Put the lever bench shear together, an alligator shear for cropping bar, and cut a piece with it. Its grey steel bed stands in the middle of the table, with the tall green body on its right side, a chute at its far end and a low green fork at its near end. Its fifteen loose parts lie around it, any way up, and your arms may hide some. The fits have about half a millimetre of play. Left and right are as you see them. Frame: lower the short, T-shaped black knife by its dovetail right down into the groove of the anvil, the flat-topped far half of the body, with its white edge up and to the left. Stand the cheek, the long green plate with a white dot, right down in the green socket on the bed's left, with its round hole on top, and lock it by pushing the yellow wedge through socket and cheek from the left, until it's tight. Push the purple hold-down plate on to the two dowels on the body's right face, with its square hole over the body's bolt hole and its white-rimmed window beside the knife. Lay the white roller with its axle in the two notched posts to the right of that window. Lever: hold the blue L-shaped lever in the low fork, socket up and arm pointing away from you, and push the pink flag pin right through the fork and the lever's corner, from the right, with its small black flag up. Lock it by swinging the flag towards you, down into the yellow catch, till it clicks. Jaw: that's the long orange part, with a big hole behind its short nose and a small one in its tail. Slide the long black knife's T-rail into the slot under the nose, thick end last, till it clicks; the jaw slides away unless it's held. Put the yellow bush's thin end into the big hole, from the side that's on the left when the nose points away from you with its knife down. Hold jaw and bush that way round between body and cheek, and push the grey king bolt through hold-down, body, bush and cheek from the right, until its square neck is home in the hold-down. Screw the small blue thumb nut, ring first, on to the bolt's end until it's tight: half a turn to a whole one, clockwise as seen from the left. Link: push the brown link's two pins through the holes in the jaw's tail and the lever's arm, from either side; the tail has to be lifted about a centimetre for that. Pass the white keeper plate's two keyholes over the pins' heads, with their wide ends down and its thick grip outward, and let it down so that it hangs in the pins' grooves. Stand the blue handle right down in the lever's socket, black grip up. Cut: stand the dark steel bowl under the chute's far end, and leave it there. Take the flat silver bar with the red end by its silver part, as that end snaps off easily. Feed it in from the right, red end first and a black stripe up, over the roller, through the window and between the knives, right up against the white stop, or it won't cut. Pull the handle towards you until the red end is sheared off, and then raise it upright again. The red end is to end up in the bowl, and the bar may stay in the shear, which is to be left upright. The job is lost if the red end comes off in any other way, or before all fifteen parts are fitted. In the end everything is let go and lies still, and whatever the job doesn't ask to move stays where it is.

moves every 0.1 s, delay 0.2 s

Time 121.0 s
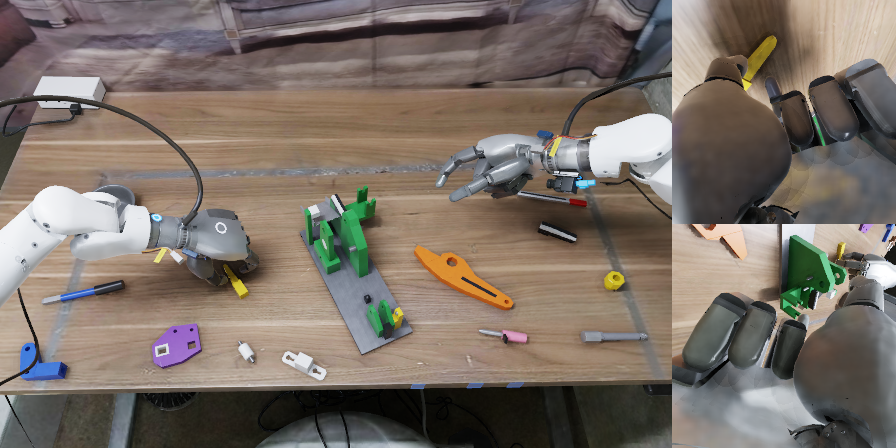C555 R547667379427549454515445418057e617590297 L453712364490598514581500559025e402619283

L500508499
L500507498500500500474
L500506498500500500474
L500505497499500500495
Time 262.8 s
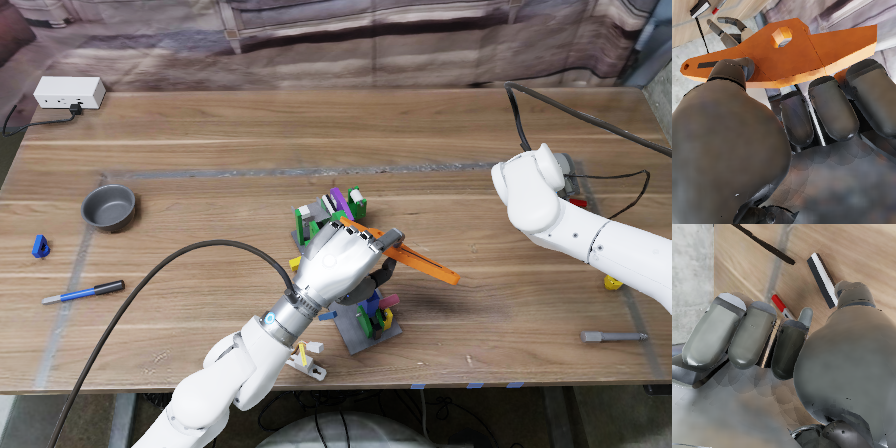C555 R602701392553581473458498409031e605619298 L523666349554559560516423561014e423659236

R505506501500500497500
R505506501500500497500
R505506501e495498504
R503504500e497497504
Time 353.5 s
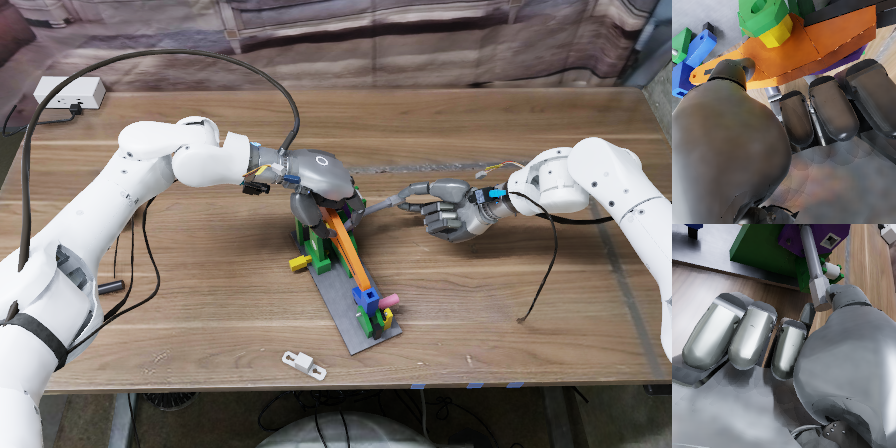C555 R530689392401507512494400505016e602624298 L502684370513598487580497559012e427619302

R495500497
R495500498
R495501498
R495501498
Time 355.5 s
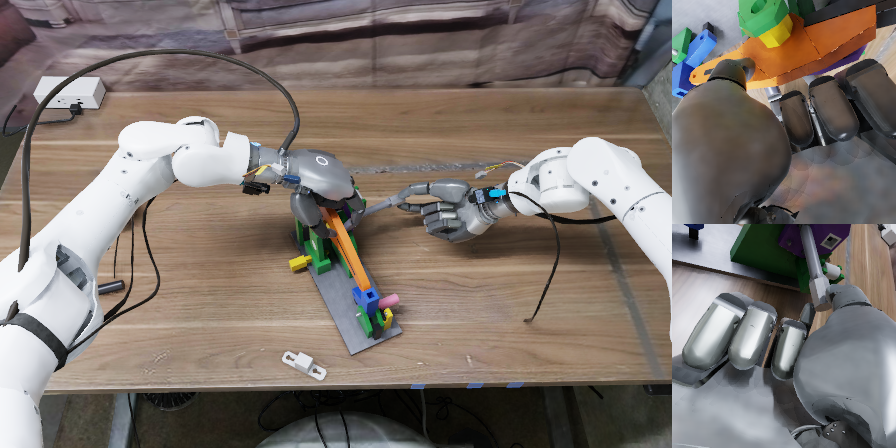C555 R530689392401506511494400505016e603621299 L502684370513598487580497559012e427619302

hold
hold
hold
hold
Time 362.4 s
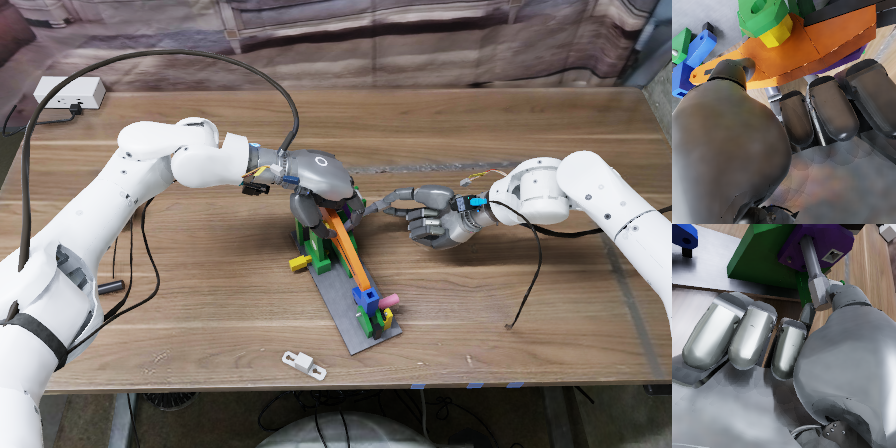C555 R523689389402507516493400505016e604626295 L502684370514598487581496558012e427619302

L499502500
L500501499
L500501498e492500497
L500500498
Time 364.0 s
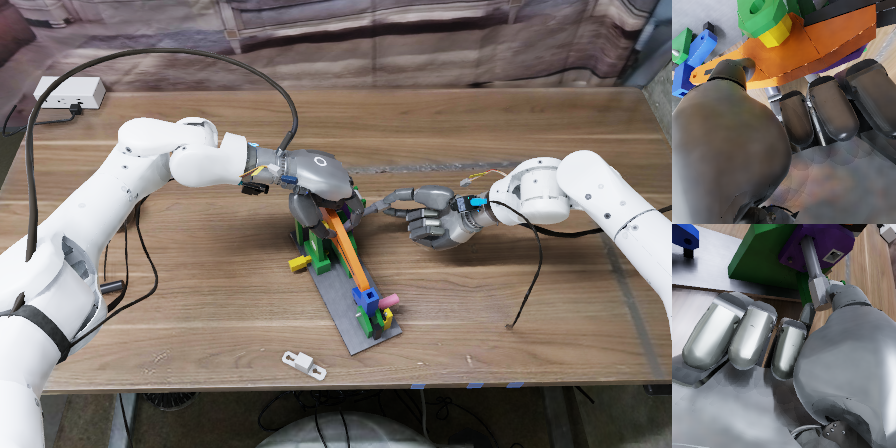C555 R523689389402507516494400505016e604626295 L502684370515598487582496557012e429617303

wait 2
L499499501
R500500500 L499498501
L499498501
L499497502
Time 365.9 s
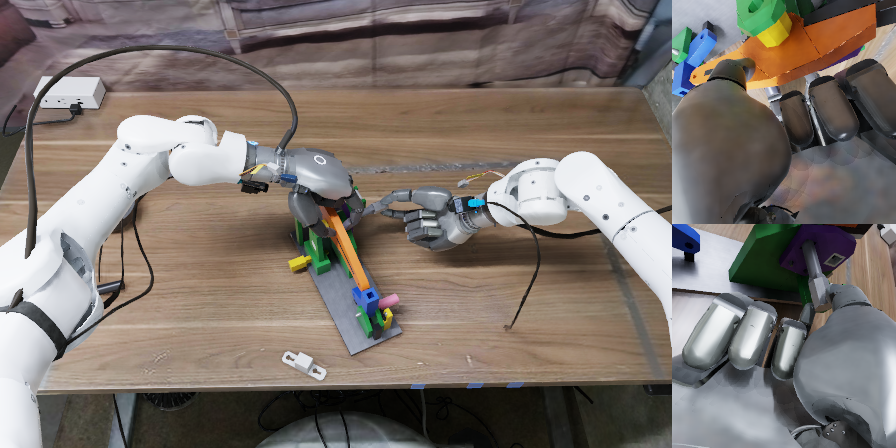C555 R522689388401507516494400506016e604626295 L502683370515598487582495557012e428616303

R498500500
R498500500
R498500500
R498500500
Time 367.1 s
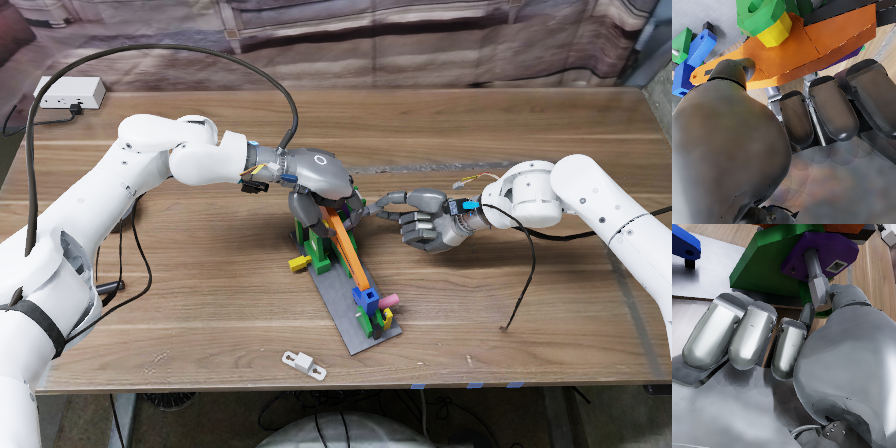C555 R520689387401507516494400506016e604627294 L502683370514598487582496557012e428615304

R498500500e501495503
hold
hold
hold
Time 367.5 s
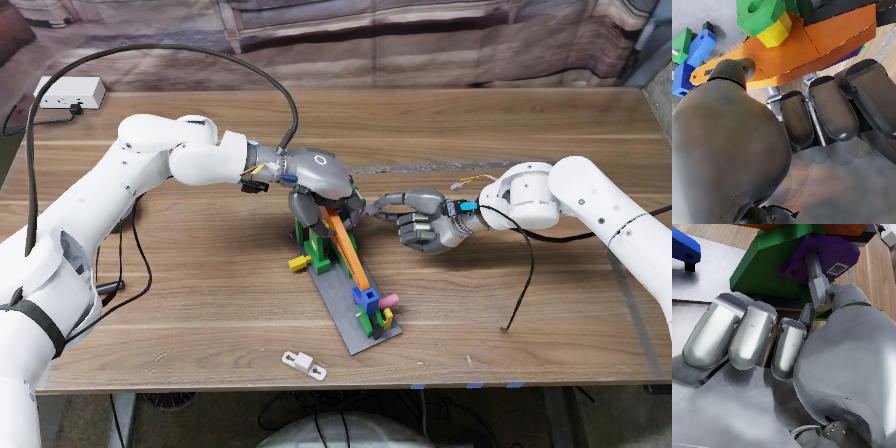C555 R519689386401507516494400506016e605626294 L502683370514598487582496557012e428615304

R501499501
hold
hold
hold
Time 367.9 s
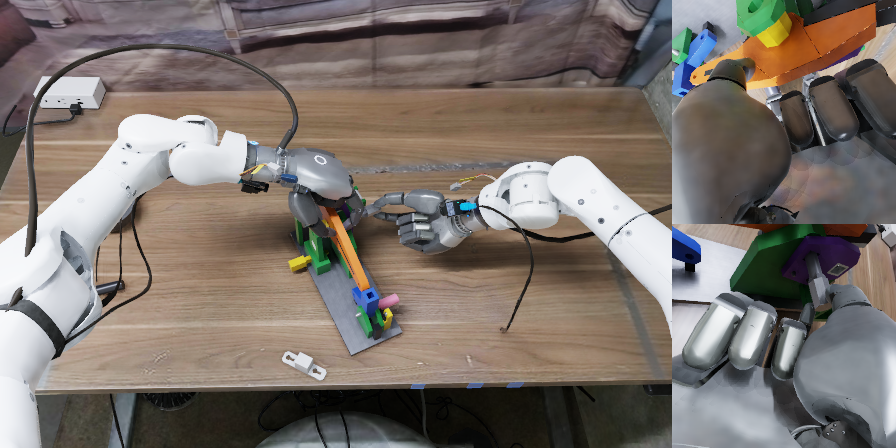C555 R519689386401507516494400506016e605626294 L502683370514598487582496557012e428615304

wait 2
R498500499 L500501500
R496500498
R494500497503500502490
R493501497505500503490
R500500500500500500490 L500500500
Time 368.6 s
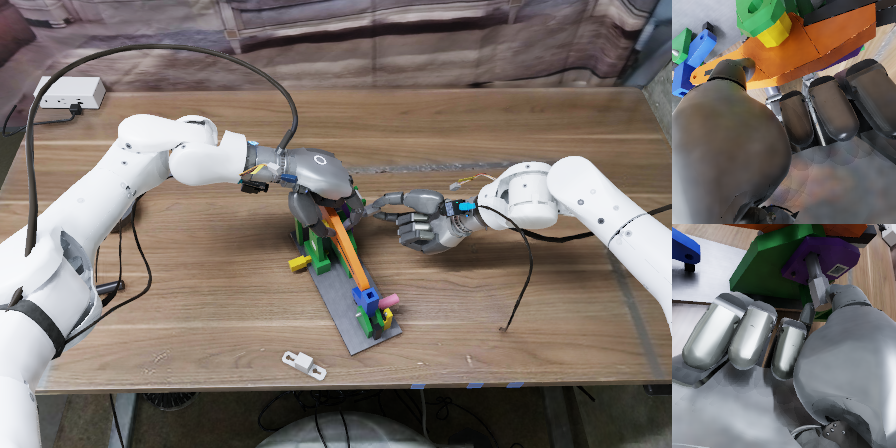C555 R519689386402507516494400505016e605626294 L502684370514598487582495557012e428615304

R500500500500500500490
hold
hold
hold
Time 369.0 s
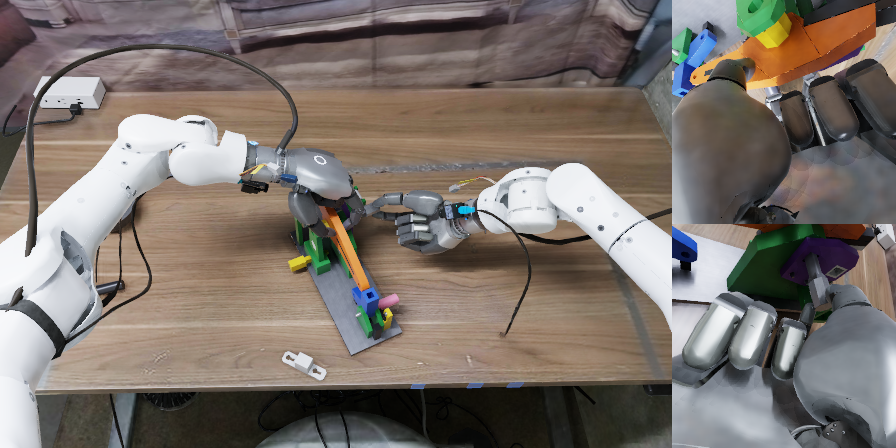C555 R518689386402506516495400502016e606627293 L502684370515598487582495557012e428615304

hold
R500500499499500500490
R499500498497500499490
R497500497495500498490
R495500497494499497490
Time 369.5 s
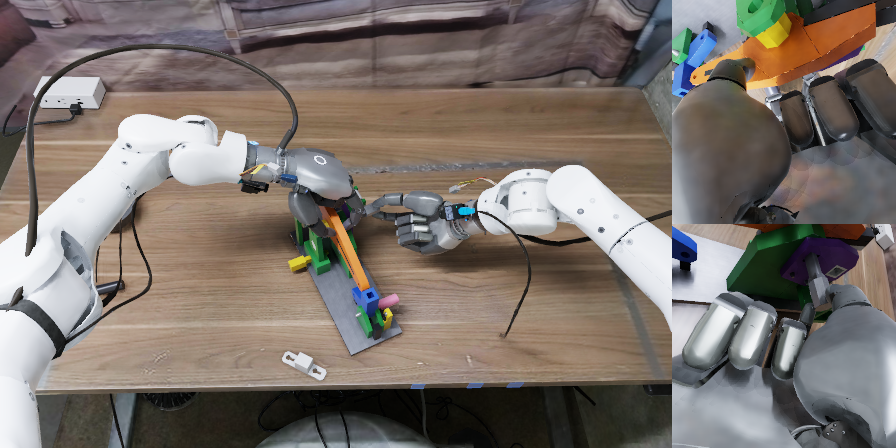C555 R518689386402506517495400503016e606627293 L502684370514598487582495557012e428615304

R495501497495499498490
R496501497497500499490
R496501497
R496500497501499500490
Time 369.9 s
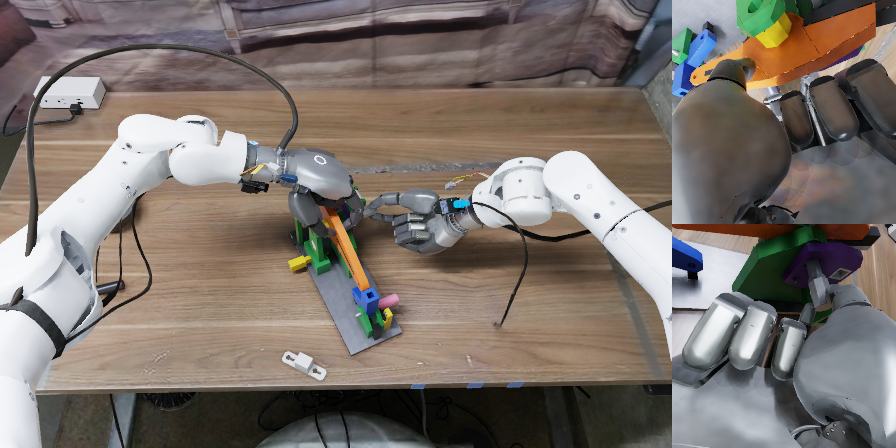C555 R517689386402510516492401509016e604626295 L502684370514598487582495557012e428615304

R495500497504499502490
R495500497506500503490
R494500496506500503490
R495500497506500503490
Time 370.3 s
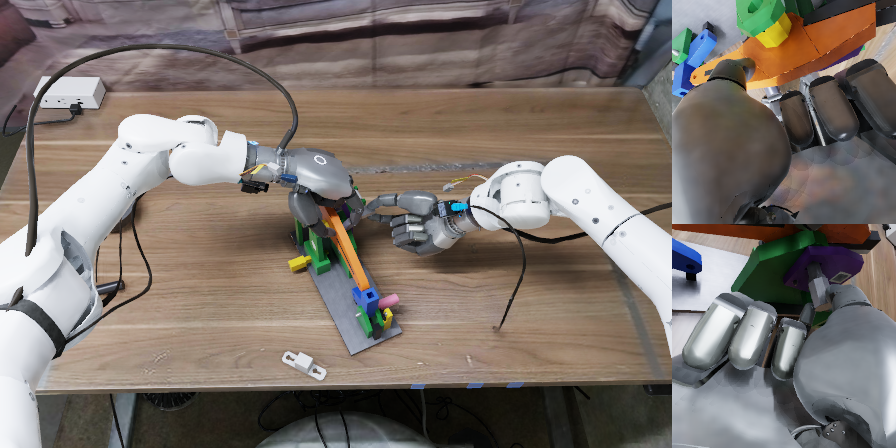C555 R516689385402508516493400506016e604627294 L502684370514598487582496557012e428615304

R495501497504499503490
R496501497503499502490
R496501497500499501490
R496501497498500500490
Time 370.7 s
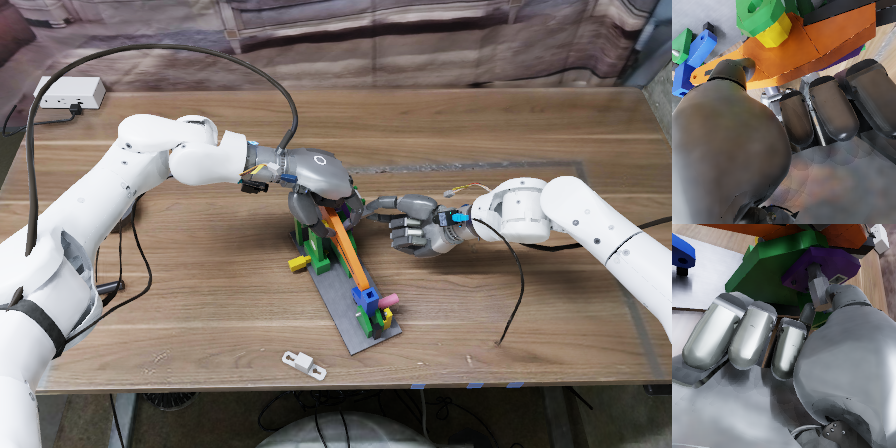C555 R516689385402504517496400498016e606629291 L502684370514598487582496557012e428615304

R496501497495500498490
R496501497494499498490
R498500497494499497490
R498500497493499497490
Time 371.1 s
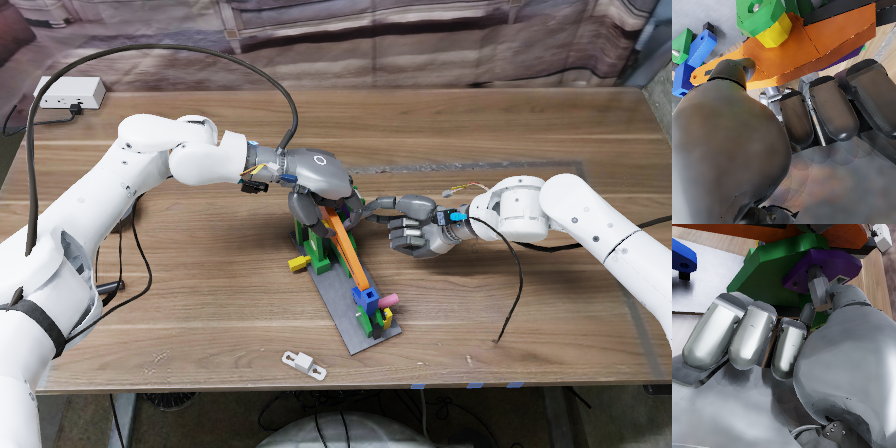C555 R515689385402505517495400502016e606628291 L502684370514598487582496557012e428615304

R496500497495499498490
R494500497496499499490
R494500497499499500490
R496500498502499501490
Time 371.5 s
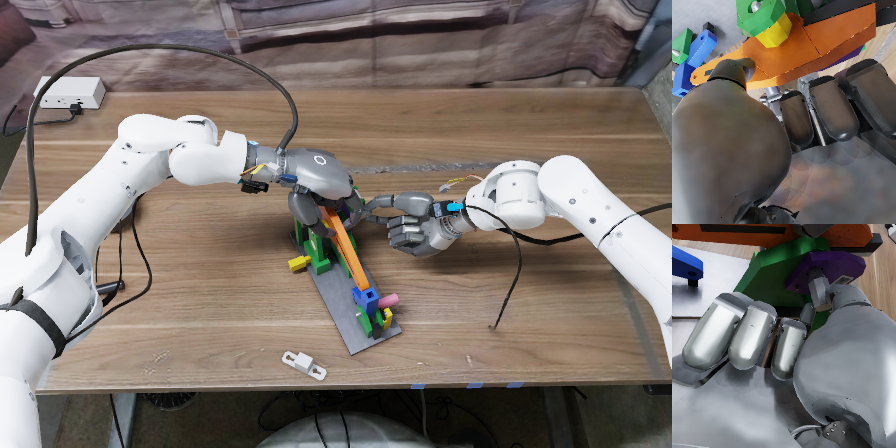C555 R514689384402510517491401509016e604627294 L502684370514598487582496557012e428615304

R496500498504500502490
R496501497505500503490
R496501497506500503490
R496501497506500503490
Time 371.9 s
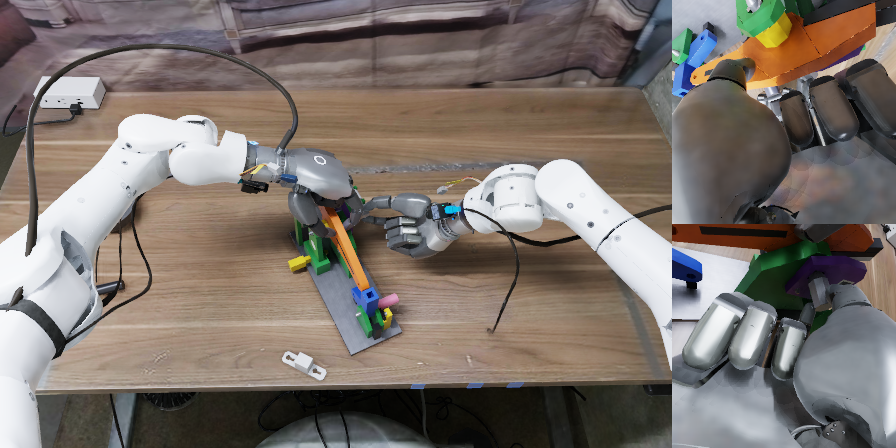C555 R513689384402509516492401507016e604627294 L502684370514598487582496557012e428615304

R497501497504500502490
R497501497503500502490
R497501497499499500490
R497500497495499498490
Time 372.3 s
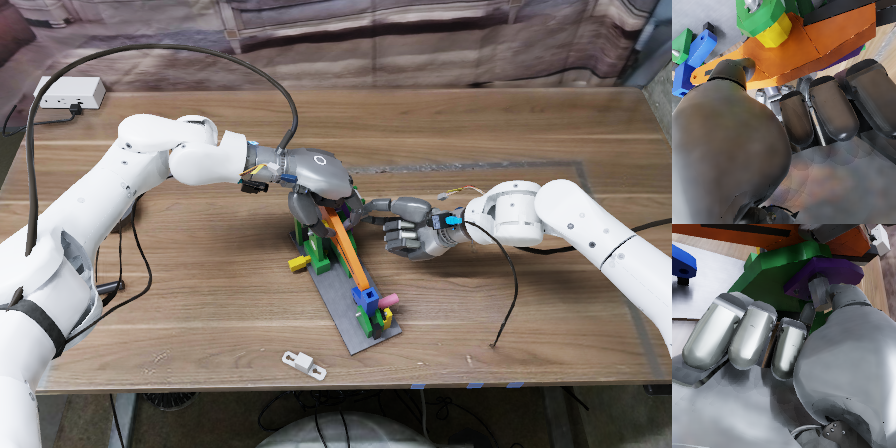C555 R513689384402503517496400498016e606630290 L502684370514598487582496557012e428615304

R497500498495499498490
R496500497496499499490
R496500497
R495500497
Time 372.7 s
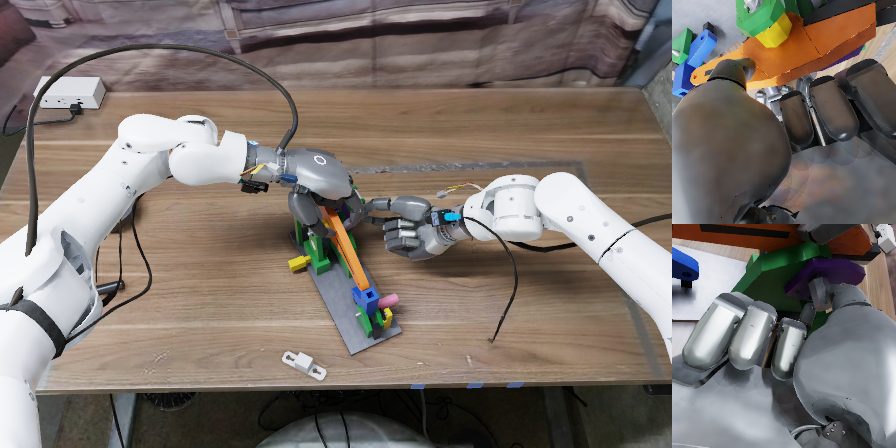C555 R513689384402506517495400502016e605629291 L502684370514598487582496557012e428615304

R494500497
R494500496
R500500500
R500500500
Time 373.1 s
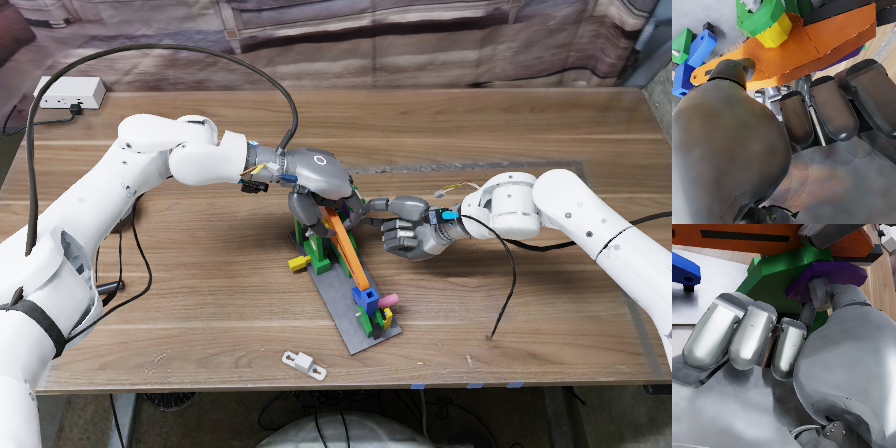C555 R512689383402507517494400504016e605629292 L502684370514598487582496557012e428615304

hold
hold
hold
hold
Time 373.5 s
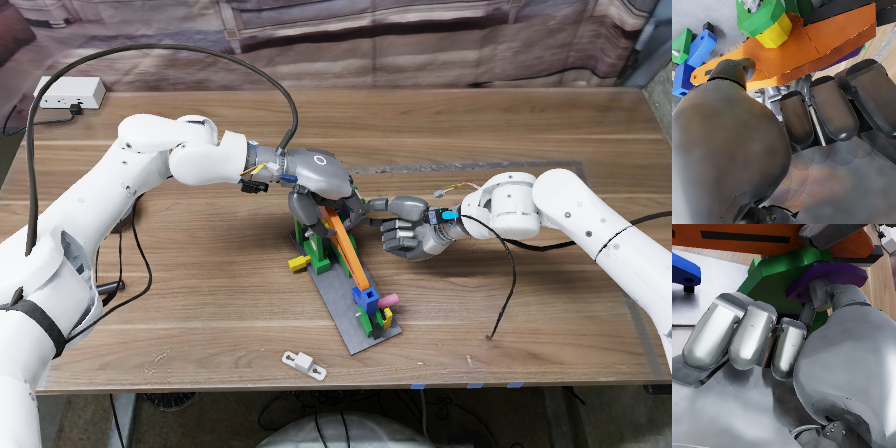C555 R512689383402506516494400504016e604629292 L502684370514598487582496557012e427615303

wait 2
L501502499506500502490
L501504497512500505490
L501502497508500503523
L501501497502500501523
L500501499500500501517
L497504499
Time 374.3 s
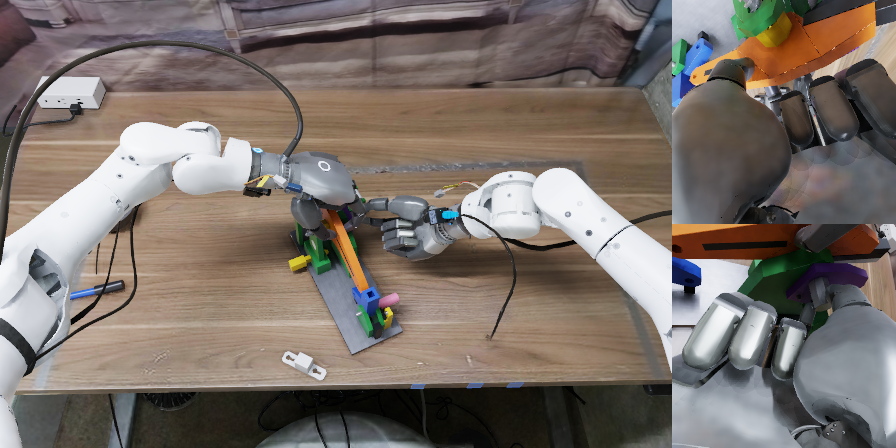C555 R512689383402507516494400504016e604629293 L503684370511599497582493557021e420617299

L496504499
L496503499
L497503499
L498496499
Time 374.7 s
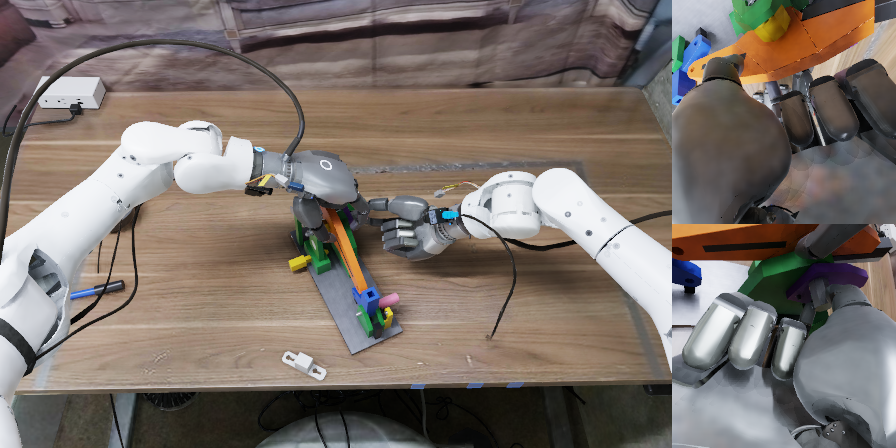C555 R512689383402507516494400504016e604629293 L503684370510599497582493557031e420617299

L499489499
L499476501
L498466503
L484471506506496500494
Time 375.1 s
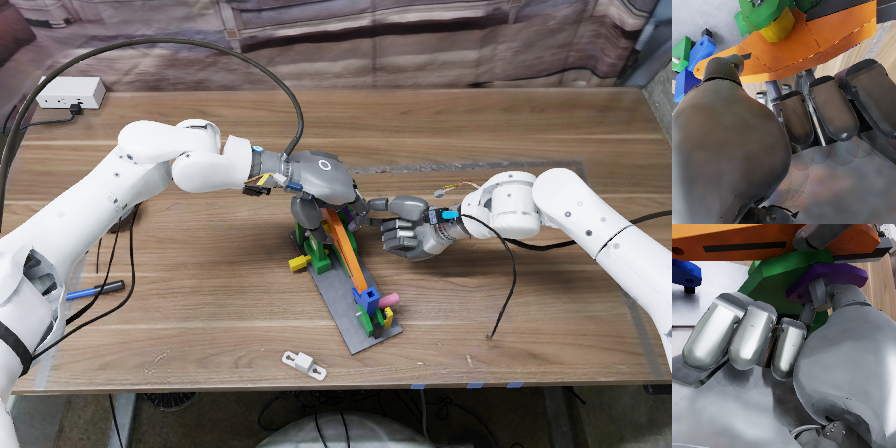C555 R512689383402507516494400504016e604629293 L502682369509599496582495557031e418616298

L471482507510491502494
L471491503508491502500
L473493499508491501500e469505470
L469492501510490502500e469504465
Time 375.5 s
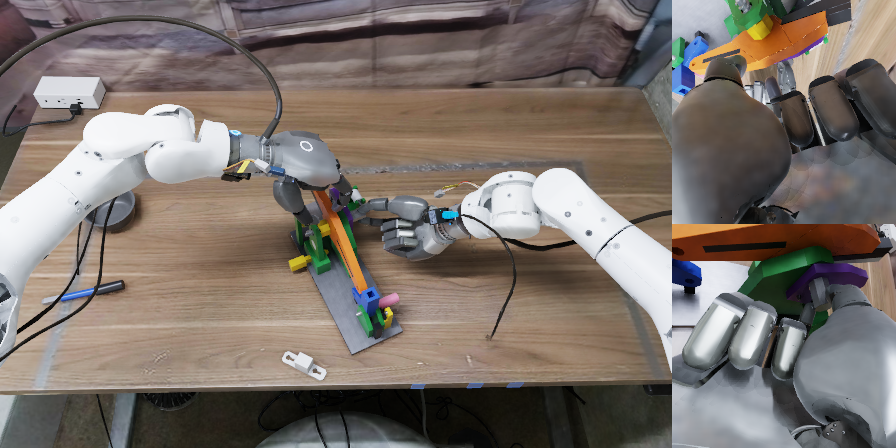C555 R512689383402507516494400504016e604629293 L494672371507600505577491563027e408614292

L473494500508491501500
L474494501508491501500
L469495502509490502500
L472497501508492502500
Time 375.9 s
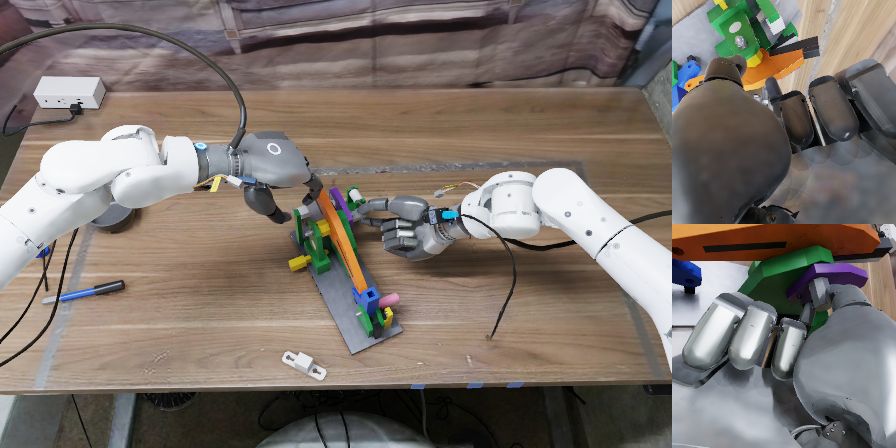C555 R512689383402507516494400504016e604629293 L483670372503598518568485571027e397614279

L473498500508492502500
L469499501509489502500
L473500501507491502500
L474502499507492502500e490498475
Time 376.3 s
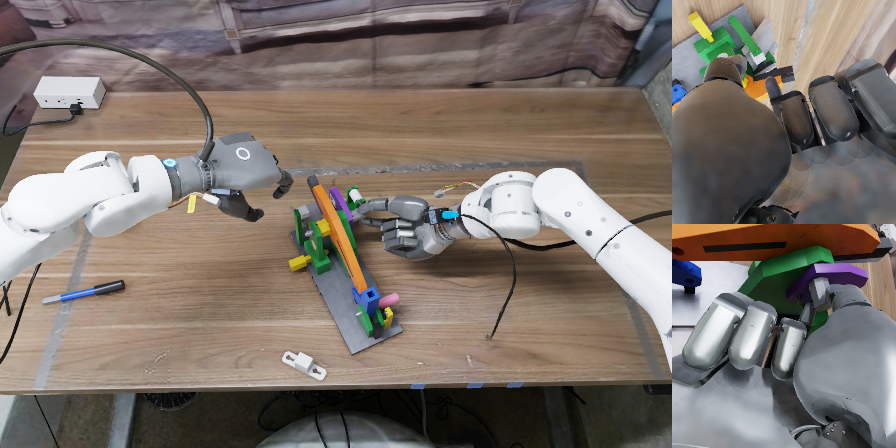C555 R512689383402507516494400504016e604629293 L473668373498596529561479577027e391612269

L469502502510490502500e490497472
L472503501508491501500
L473505499507491501500
L469505502509489502500
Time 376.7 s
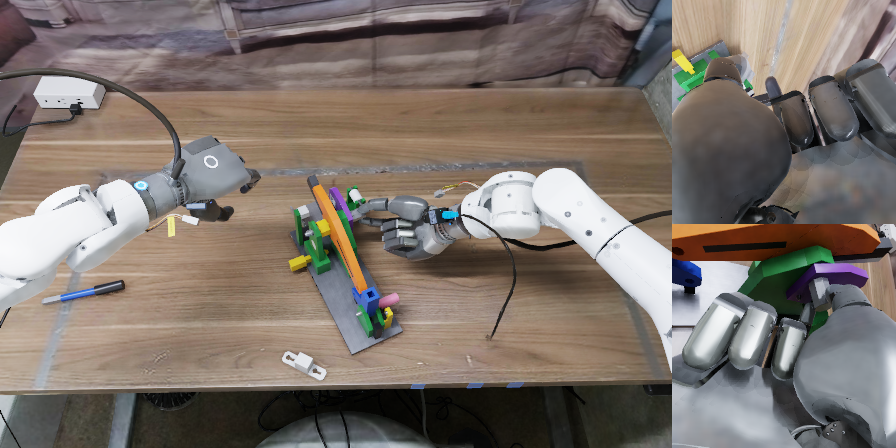C555 R512689383402507516494400504016e604629293 L459668374489590541549469582027e386609258

L473507500507491502500
L474510499506491502500
L469511501508490502500e499507485
L475511499506492501500e500509487
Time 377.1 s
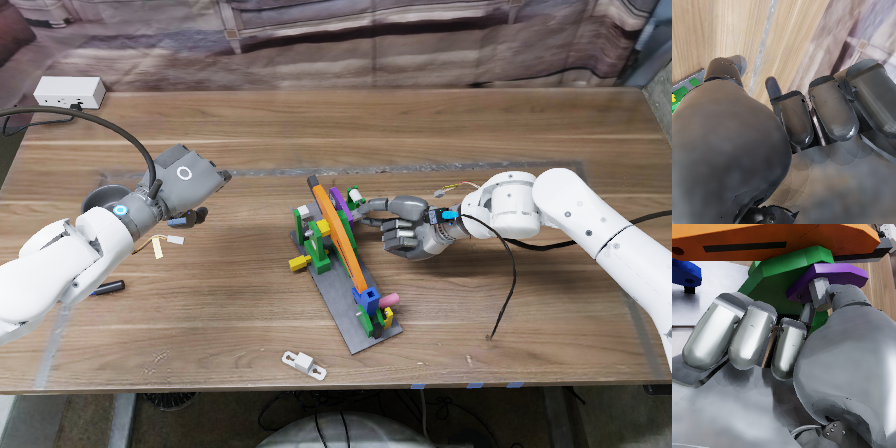C555 R512689383402507516494400504016e604629293 L447669375480584550538460583027e384607251

L474512499506490500500
L469510503508488500500
L477511501505491500500
L478513499502489497500
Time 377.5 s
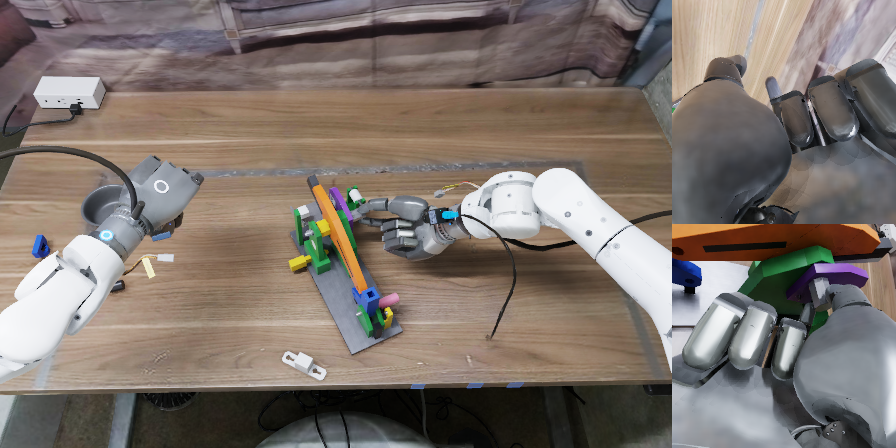C555 R512689383402507516494400504016e604629293 L437671376472579555530453583027e384609247

L474511501503485495500e506525491
L473513501502483493500e508530489
L475512500501483491500
L476509501501483491500
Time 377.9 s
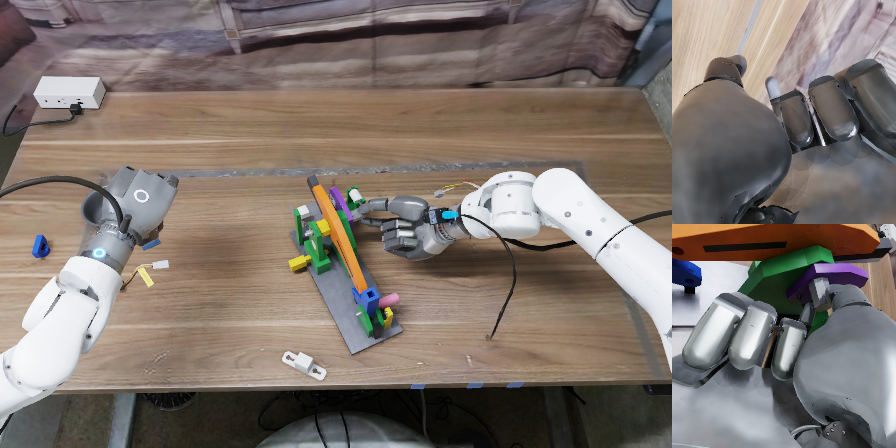C555 R512689383402507516494400504016e604629293 L425676376464576554511446583027e386616245

L477508501501483491500
L477509501501483491500
L477509502501483491500e514527497
L477509502501483491500e515527499
